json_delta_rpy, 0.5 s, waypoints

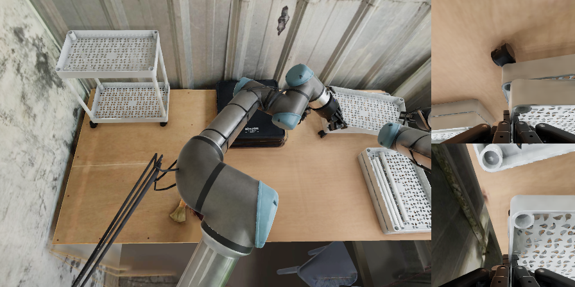R 629 -693 82, 56 -14 -82, 25 97 0, 4. L 604 -447 81, -18 -72 -67, 97 -24 0, 4. Camera 117 55 891, 47 -4 -88, -4 -100 2

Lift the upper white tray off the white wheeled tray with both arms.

{"right": {"position": {"x": -5.4, "y": 7.0, "z": 34.9}, "rotation": {"roll": 0.0, "pitch": 0.2, "yaw": -0.1}, "grip": 0.00}, "left": {"position": {"x": -7.0, "y": 5.8, "z": 35.2}, "rotation": {"roll": -0.1, "pitch": 0.3, "yaw": -0.2}, "grip": 0.00}}
